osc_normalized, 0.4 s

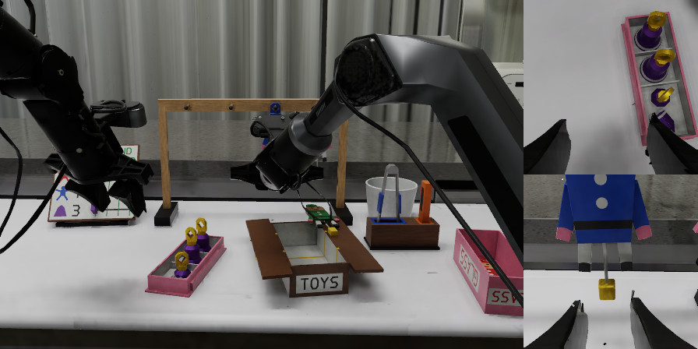R 588 -53 98, 94 6 -33, 7 -100 0, 29. L 351 154 117, 50 -19 -85, -35 -94 1, 50. Camera -271 -71 323, 97 5 -25, 5 -100 0

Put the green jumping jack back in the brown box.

[-0.154, -0.100, 0.038, 0.099, 0.276, 0.251, -0.01, 0.000, 0.000, 0.000, 0.000, 0.000, 0.000, -0.01]
